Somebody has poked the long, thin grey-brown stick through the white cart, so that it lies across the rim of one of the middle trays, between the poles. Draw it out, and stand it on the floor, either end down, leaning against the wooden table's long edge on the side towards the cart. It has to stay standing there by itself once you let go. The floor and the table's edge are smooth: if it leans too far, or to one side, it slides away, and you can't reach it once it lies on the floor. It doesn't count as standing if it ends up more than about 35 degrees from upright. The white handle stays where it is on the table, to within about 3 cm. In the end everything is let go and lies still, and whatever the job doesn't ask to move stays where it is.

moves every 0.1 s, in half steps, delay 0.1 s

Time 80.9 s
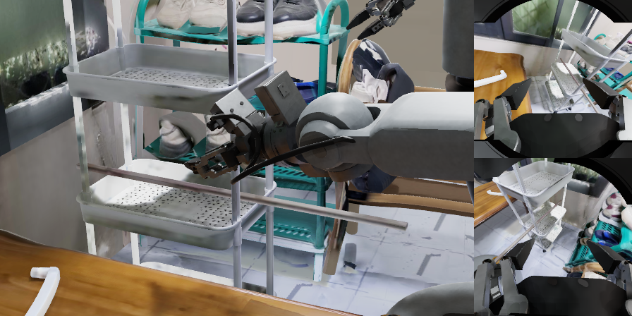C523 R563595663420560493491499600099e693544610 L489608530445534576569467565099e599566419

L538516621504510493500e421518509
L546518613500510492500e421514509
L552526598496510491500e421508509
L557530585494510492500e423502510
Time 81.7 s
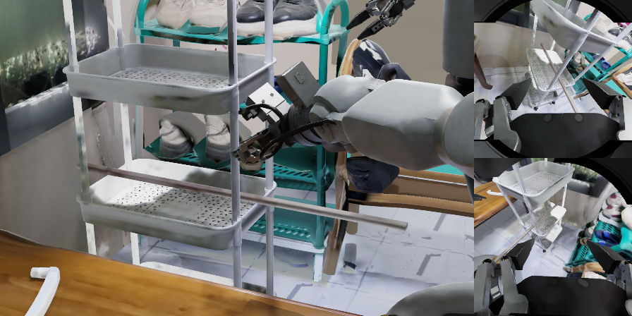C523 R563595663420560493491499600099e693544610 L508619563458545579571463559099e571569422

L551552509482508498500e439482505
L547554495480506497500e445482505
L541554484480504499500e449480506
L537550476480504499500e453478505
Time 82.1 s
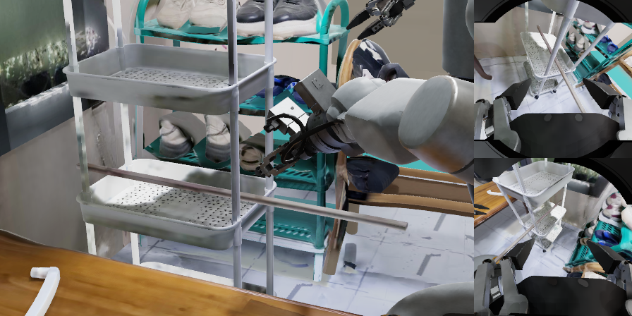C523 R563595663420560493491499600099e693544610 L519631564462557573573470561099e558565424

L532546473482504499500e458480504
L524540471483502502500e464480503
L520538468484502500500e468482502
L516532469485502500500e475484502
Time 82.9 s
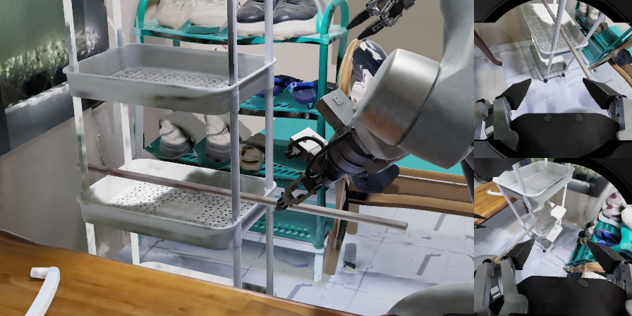C523 R563595663420560493491499600099e693544610 L526644554464570562574481564099e547560425

hold
hold
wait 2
L498502526502496500493
L496504555502490500493
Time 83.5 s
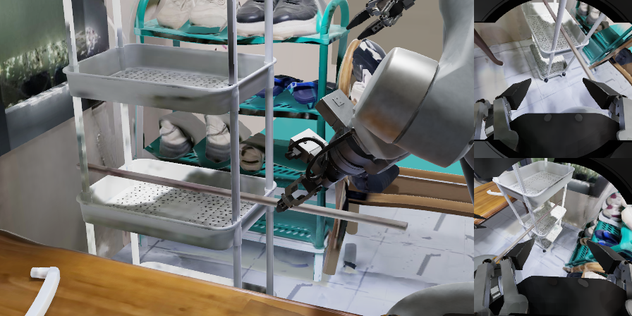C523 R563595663420560493491499600099e693544610 L526644555463570561574482565097e547562428

L500506572502488499490
L499510568502488500494
L496516565500488502492
L496518565498488501495
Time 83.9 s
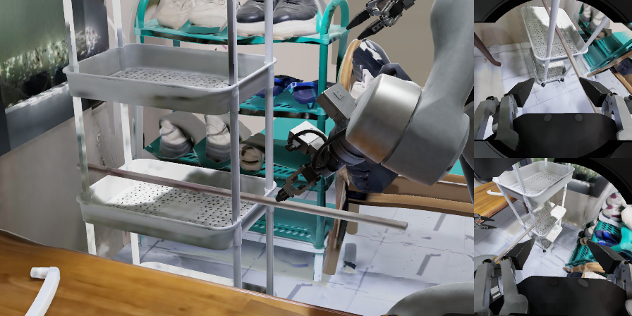C523 R563595663420560493491499600099e693544610 L525645568458569559568481570087e547571438

L494522564497486503493
L493526562497486505495
L493532560495486505493
L489534559494486507495
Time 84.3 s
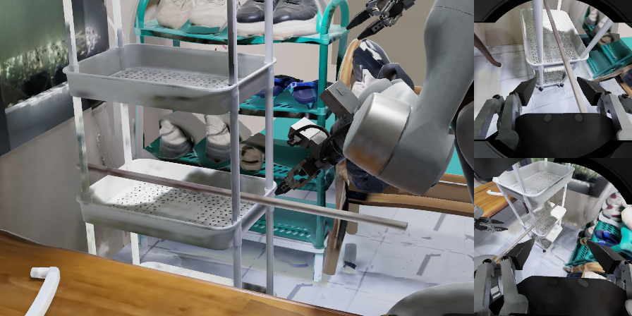C523 R563595663420560493491499600099e693544610 L524649583449568553561485578079e549582457

L488540557494486509493
L487548550492486508495
L487556542490486508500
L487556536490488508500
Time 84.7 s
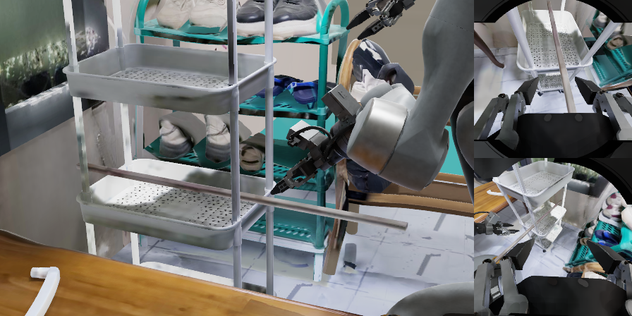C523 R563595663420560493491499600099e693544610 L522655594442567546555491583072e553587472

L491542518493494504500
L491538510495496503500
L491538512495494503500
L496536516495496503500
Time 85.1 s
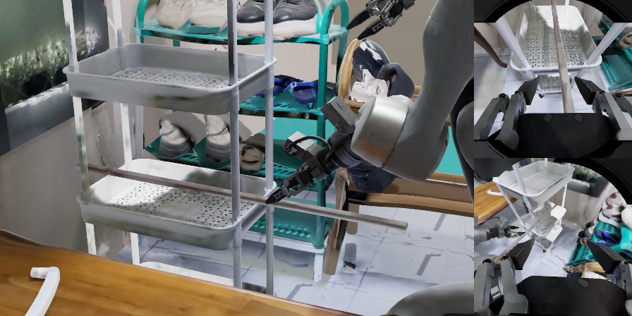C523 R563595663420560493491499600099e693544610 L519664599437567539550496586072e556589484

L496530509
L493528502
L497522503498498501500
L497516503
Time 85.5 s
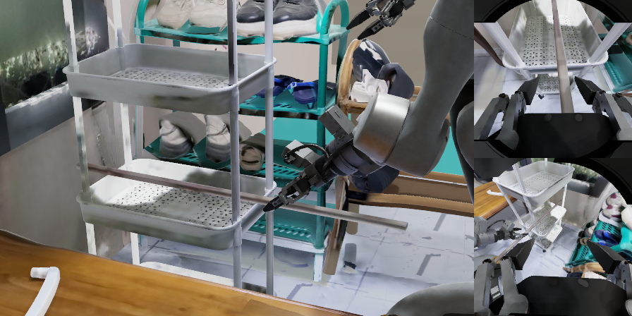C523 R563595663420560493491499600099e693544610 L518668601435566538549498587072e558590488

L501514504
L500514502
L500514502
L501514504
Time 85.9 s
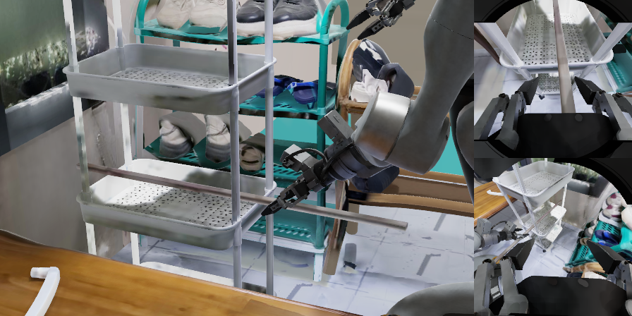C523 R563595663420560493491499600099e693544610 L517671601435566537549499587072e558590491

L501512502500500502500
L503506503
L504504501
hold
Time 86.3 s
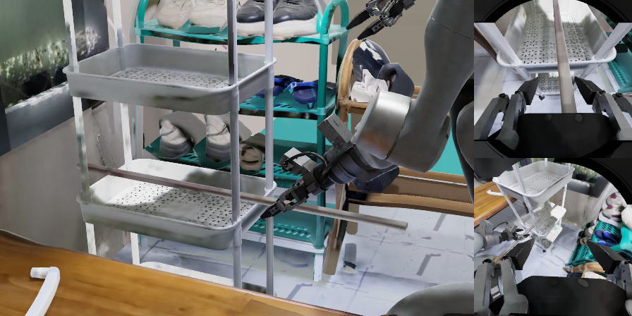C523 R563595663420560493491499600099e693544610 L517673602434566537549500587072e559590492

hold
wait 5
L502500500500500500460
L500500500500500500460
L500500500500500500460
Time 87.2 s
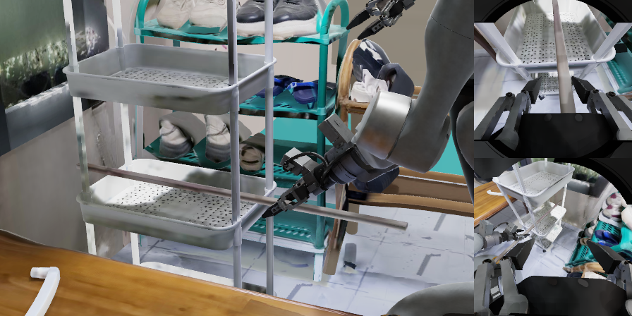C523 R563595663420560493491499600099e693544610 L518673602434566537549500587042e559590492

L500500500500500500460
L500500498500500500470
L500500498500500500482
L500500498500498500482
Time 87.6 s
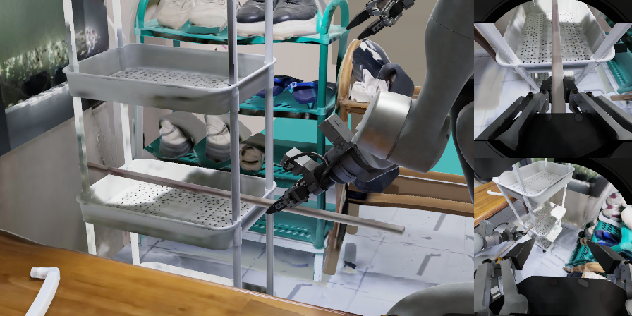C523 R563595663420560493491499600099e693544610 L518673602434566537549500587020e559590492

L500500500500498500482
L500488498504500499490
L499478496509502496490
L500466494514502495490
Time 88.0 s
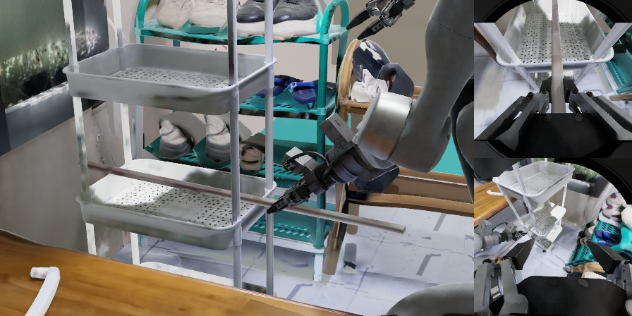C523 R563595663420560493491499600099e693544610 L518672601435566538549498587020e559590491

L500460498515502498490
L501470502509500498490
L501486504
L499494504
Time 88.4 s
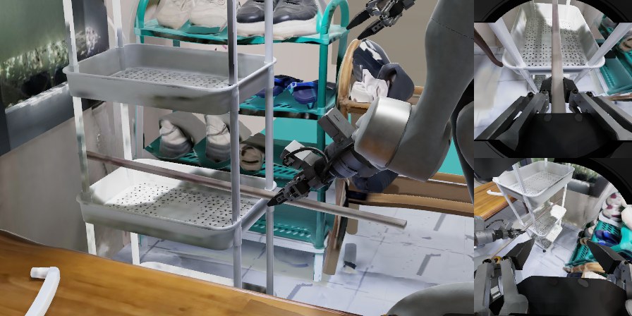C523 R563595663420560493491499600099e693544610 L518667600436565542549491587020e557590484

L500496502
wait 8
L511498480514504493490
L524496463527508484490
L531500444530508481490
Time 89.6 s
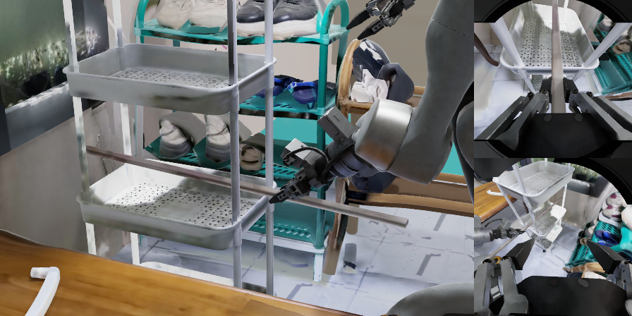C523 R563595663420560493491499600099e693544610 L519666598440564548550484585020e557589479

L536488455534508480490
L540484455533510477490
L537486445530512479490
L535480445525514482490
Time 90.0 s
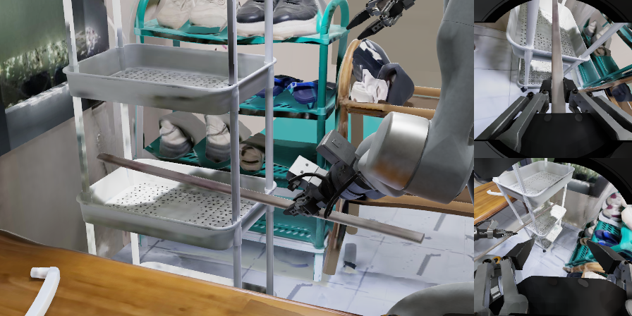C523 R563595663420560493491499600099e693544610 L526665588453559566551457575020e557585457

L537480443519516482490
L534474447515518483490
L530472446510520486490
L524468446504522491490
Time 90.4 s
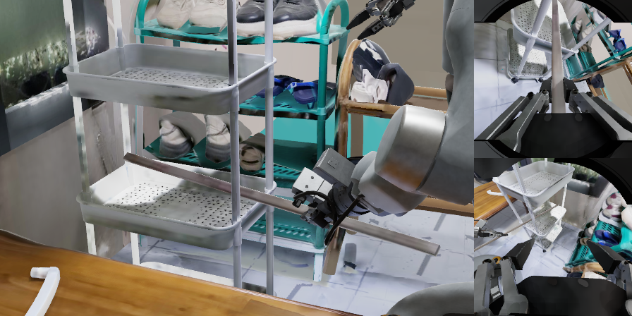C523 R563595663420560493491499600099e693544610 L534662575470555577553442562020e556577439

L518464447500524492490
L514462446497524495490
L508460444494522499490
L505460446492522498490
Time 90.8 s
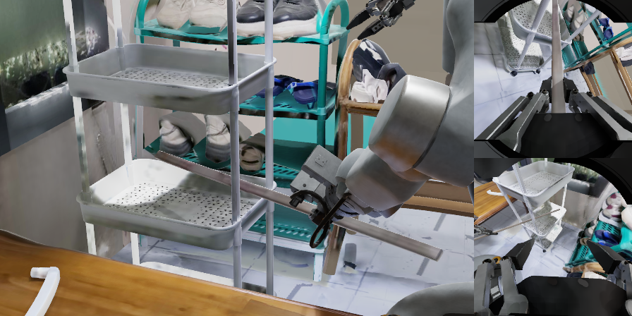C523 R563595663420560493491499600099e693544610 L537656563485558580559440554020e552565427

L501458447492522500490
L495456447491522502490
L495458445491522504490
L493458447491520504490
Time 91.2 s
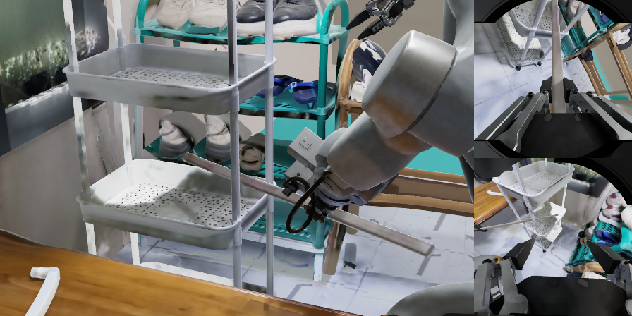C523 R563595663420560493491499600099e693544610 L537648551498564577567444548020e549553419

L491460446491520504490
L491460446490520506490
L489460446490520506490
L489460446490518506490
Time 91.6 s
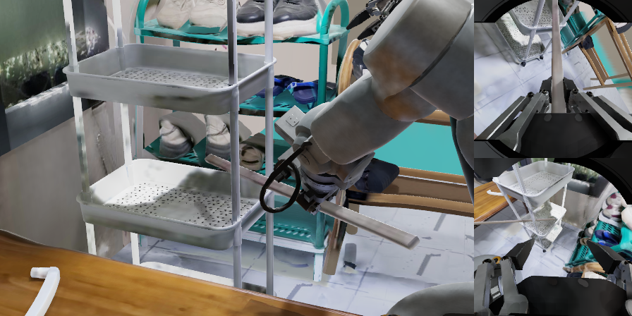C523 R563595663420560493491499600099e693544610 L535640538508570570577450541020e548540412

L485460447490518508490
L485462447490518508490
L482460448492516506490
L479462445492514506490
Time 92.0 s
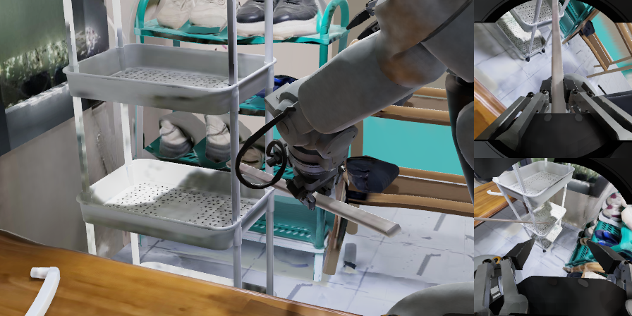C523 R563595663420560493491499600099e693544610 L533634527512575564583456535020e550531407

L474462446492514508490
L474462448492514508490
L474462448492514508490
L470464449492514508490
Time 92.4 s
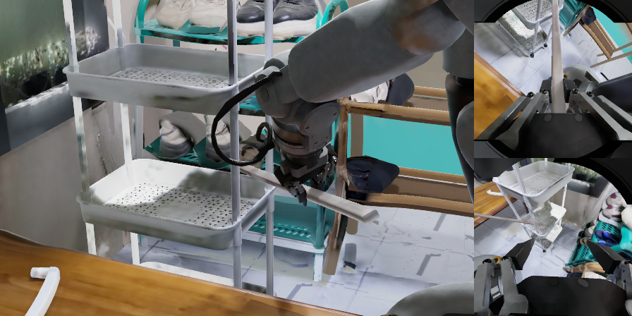C523 R563595663420560493491499600099e693544610 L528627516515580558588463529020e553522404

L465464450492514508490
L460464453491516510490
L456466452491518512490
L451468459493522513490
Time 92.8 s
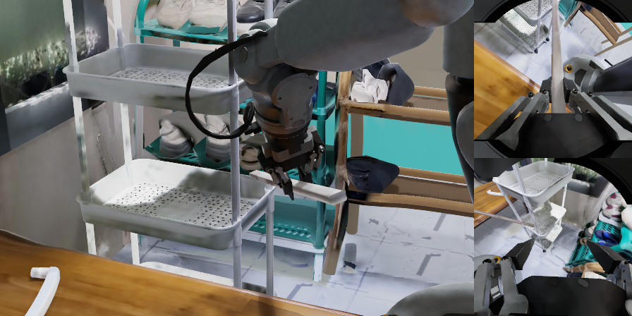C523 R563595663420560493491499600099e693544610 L521619505516585550594472518020e555517402

L446470462491526512490
L440476475490530514490
L441480487490532514490
L445488496488532514490
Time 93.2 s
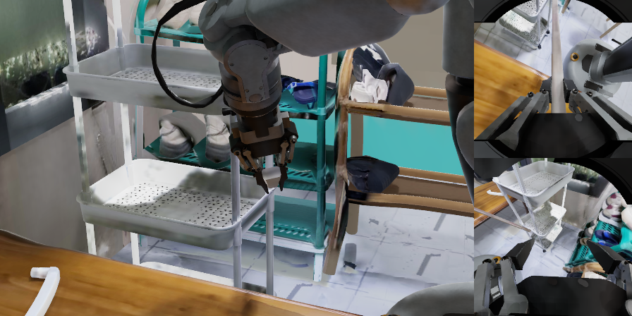C523 R563595663420560493491499600099e693544610 L511614499518590539598481497020e551517404

L444494502486530515490e441508530
L448504510482530514490e434506539
L448510510480528514490
L449514514478526515490
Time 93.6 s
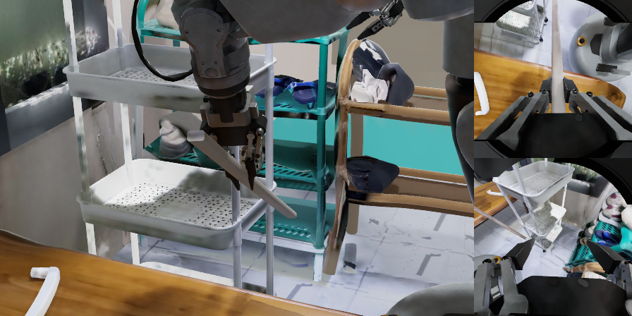C523 R563595663420560493491499600099e693544610 L502614500516595526597489479020e541520410

L449518514477524517490
L451520521478524515490
L450522518476524514490
L447522522475524516490
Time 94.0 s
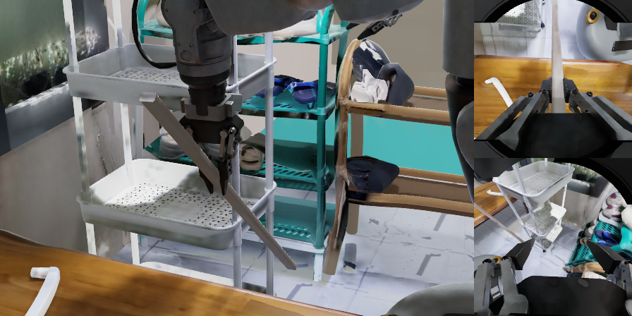C523 R563595663420560493491499600099e693544610 L490618504506600505592497460020e526522423

L446524526477522519490
L445524529477520517490e440486576
L445526529478520515490e443482580
L437524527482516516490
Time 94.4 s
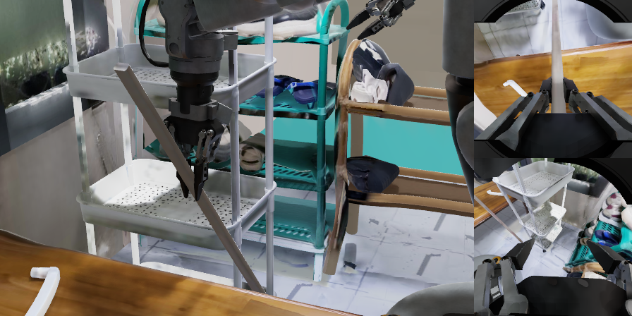C523 R563595663420560493491499600099e693544610 L480623511492599489584500446020e515522438

L442526527482512514490
L443528529484506513490
L444528533487504511490
L443530529487498509490e474504578
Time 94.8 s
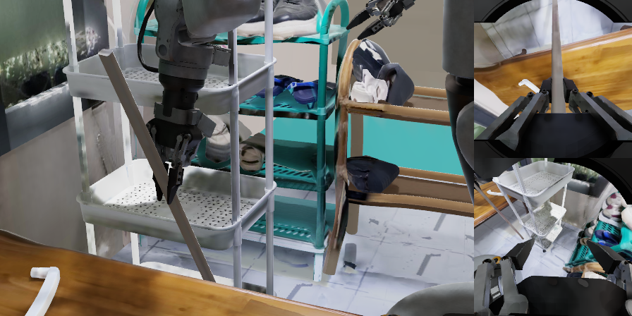C523 R563595663420560493491499600099e693544610 L470627517483597481580502440020e508522452

L447532530488496505490e477506583
L441530528490492506490
L439530528490488506490
L451534523490484506490
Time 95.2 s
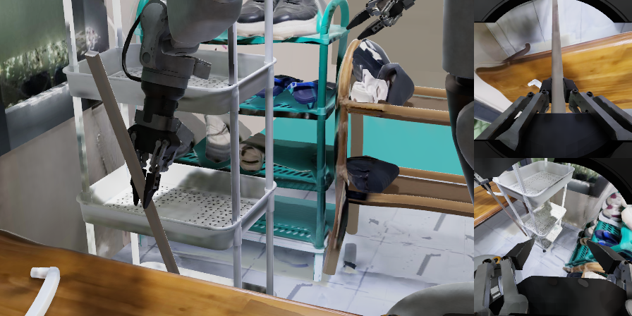C523 R563595663420560493491499600099e693544610 L460633525480594474581502442020e503525468

L458528518491484504490
L467524510491486502490
L479514503495492503490
L484512500495490503490
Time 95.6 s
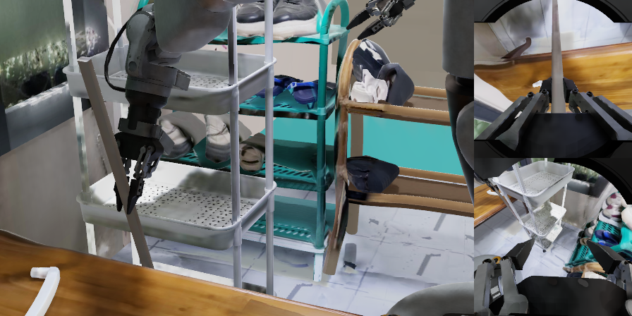C523 R563595663420560493491499600099e693544610 L453638530480592467586501449020e503529482

L483514502493488502490e503504546
L484514506494490500490e504506549
L480508499495492503490
L483506496496492501490
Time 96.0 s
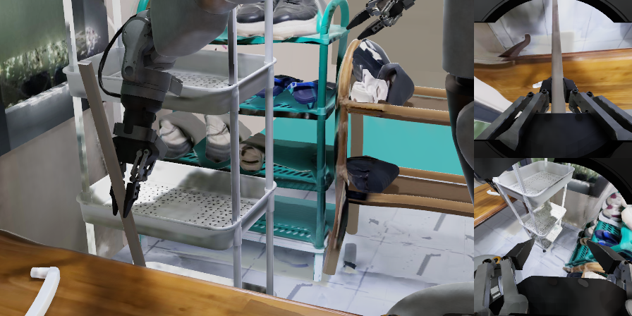C523 R563595663420560493491499600099e693544610 L451641532481591463589500454020e504531490

L492508500496494501490
L491508502496494501490
L490508499496494501490
L490506499498494501490
